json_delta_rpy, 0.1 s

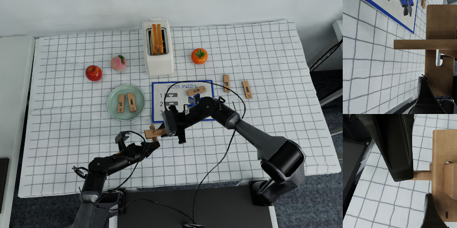R 236 85 172, -17 72 -68, 98 21 -2, 28. L 183 122 168, 37 -78 -51, 11 -50 86, 28. Camera 42 58 974, 31 -1 -95, -6 -100 -1

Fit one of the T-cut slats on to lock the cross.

{"right": {"position": {"x": -1.2, "y": -0.8, "z": -0.6}, "grip": 0.00}, "left": {"grip": 0.00}}
